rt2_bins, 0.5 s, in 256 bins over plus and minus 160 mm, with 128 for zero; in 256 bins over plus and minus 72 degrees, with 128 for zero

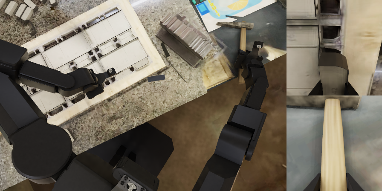R 720 -165 -8, 69 37 -62, 48 -88 1, 26. L 200 290 59, 1 0 -100, -46 -89 -1, 22. Camera 207 55 864, 9 6 -99, 56 -83 0

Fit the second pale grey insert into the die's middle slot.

0 128 128 128 128 128 128 255 129 129 119 128 128 128 227
